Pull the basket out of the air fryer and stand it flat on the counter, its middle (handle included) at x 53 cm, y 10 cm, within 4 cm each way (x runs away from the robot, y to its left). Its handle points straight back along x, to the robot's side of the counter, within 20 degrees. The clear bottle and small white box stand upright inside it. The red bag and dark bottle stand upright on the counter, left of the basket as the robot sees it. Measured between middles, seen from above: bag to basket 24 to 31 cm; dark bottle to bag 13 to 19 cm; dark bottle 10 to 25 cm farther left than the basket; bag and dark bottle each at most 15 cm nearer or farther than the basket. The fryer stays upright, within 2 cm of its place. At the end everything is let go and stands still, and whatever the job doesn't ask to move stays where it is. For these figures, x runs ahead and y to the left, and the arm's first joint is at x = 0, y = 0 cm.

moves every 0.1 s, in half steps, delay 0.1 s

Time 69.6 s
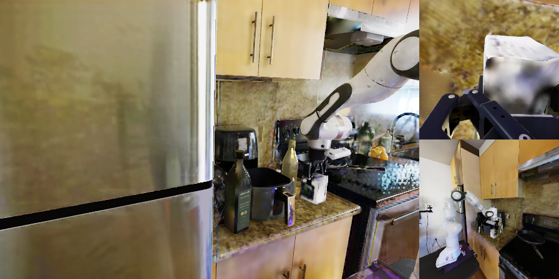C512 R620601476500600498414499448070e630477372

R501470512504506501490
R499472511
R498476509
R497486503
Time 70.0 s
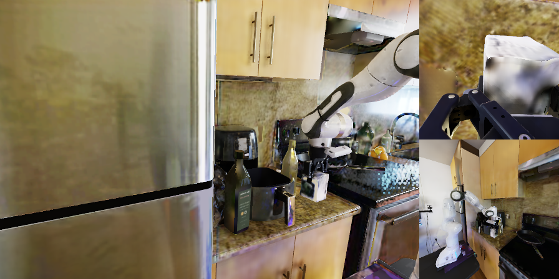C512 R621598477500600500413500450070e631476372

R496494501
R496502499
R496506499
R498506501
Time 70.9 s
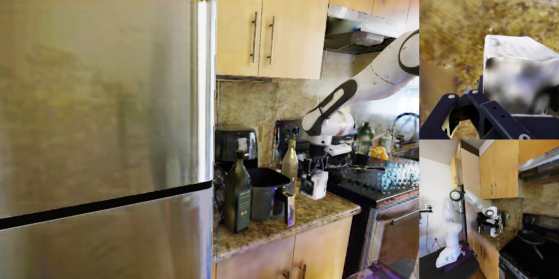C512 R620597477499600500413500451070e632476371

hold
hold
hold
hold
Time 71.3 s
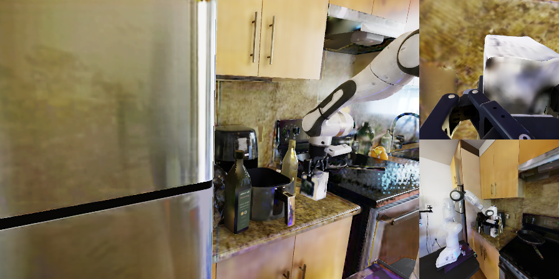C512 R621597477500600500413500450070e632476371

hold
R493472504500494500490
R485444504500488500490
R468404503500482500490
R454372499501476502490
R436354493499472504490
R426348490499470504490
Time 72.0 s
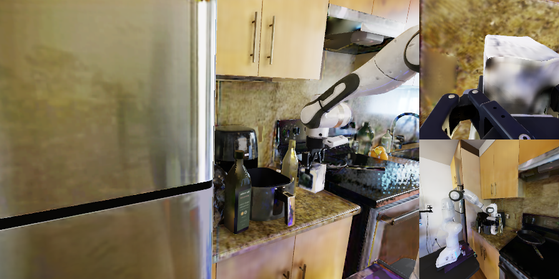C512 R616583479502600500419502442070e635475368

R413358487499468504490
R402372486499464502490
R402402486498466501490
R405426488500468500490
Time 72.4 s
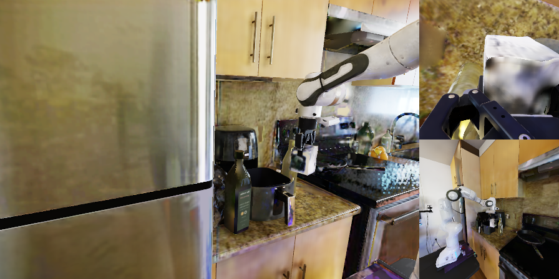C512 R602564478500600500428500431070e638475364

R409442488499470498490
R437462491498478499490
R434470494498478499490
R426476496498478499490
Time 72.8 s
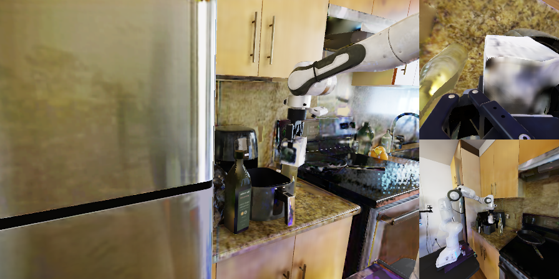C512 R591557476500600501435501424070e636474364

R409476495498476501490
R424482495496480501490
R415488495496480501490
R412492496496480501490
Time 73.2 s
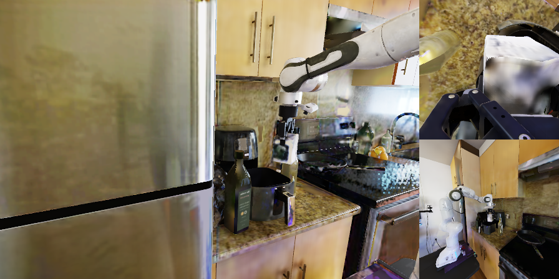C512 R581554475501600502442502419070e632475365

R401494495497478503490
R420496496497482503490
R419506500496482501490
R416514505494480502490
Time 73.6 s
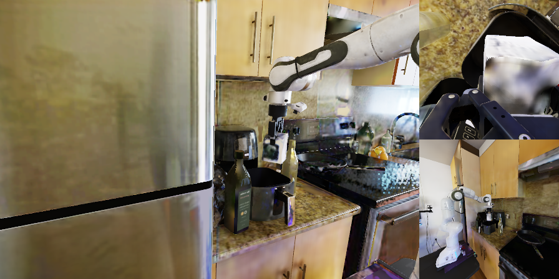C512 R569554474501600502448502415070e627476367

R405522508494478502490
R424518509496482501490
R427534513496484501490
R430548516496484501490
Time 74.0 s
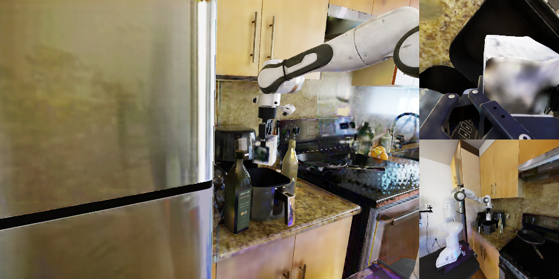C512 R559558475502600501454502411070e620477370

R440544515497484503490
R451562516499488504490
R463576515499490504490
R472570512500492506490
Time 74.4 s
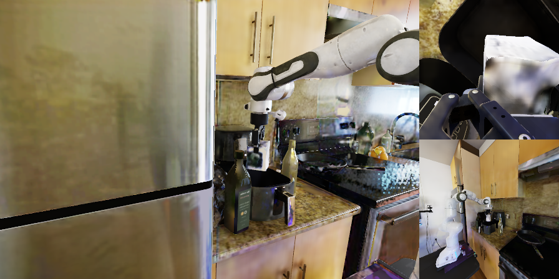C512 R553566476503600500458501409070e614480373

R481582507500494506490
R488590503498494507490
R492582500498496507490
R493588498498496507490
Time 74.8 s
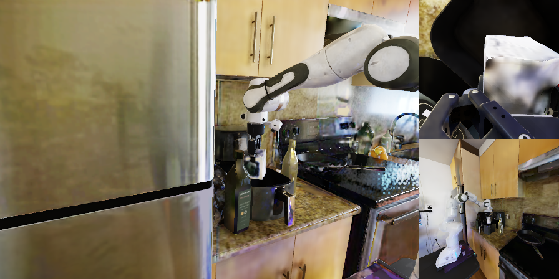C512 R551577477503600501459502409070e609482375

R493592498498496507490
R495582497498496509490
R495586497498496509490
R497582497498496509490
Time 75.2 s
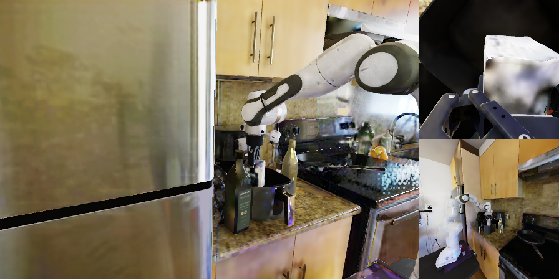C512 R551589477503600501459502409070e606484377

R497576497498496507490
R497558497498496507490
R495550497498498507490
R495542497498498509490
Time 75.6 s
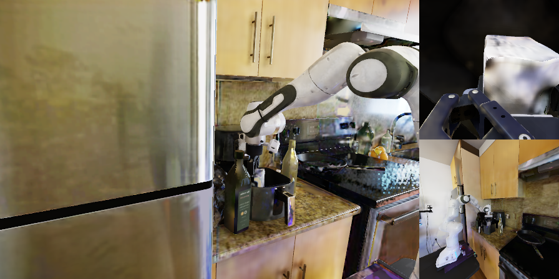C512 R551598477504600500460502409070e603486379

R497540497498498509490
R499536496498496509490
R499534496498496507490
R499530496498498507490
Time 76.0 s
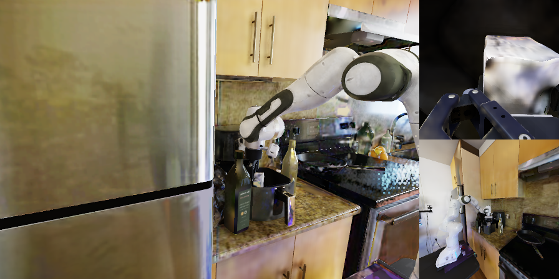C512 R551603477503600500460502408070e601487381

R499528496498498507490
R499528496498498507490
R499528496498498509490
R499522496498498509490
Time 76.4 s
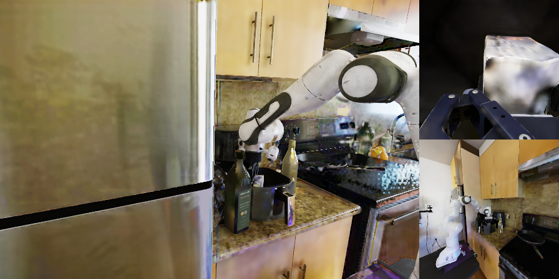C512 R550606478503600500460502408070e600488381

R501516496498498509490
R500512494498498507490
R500510494498498507490
R500510494498498507490
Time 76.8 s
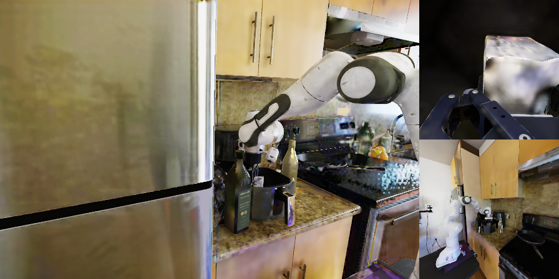C512 R550607478503600500460502409070e600489382

R500510494498498507490
R502508493500498506490
R502508493
R502508491
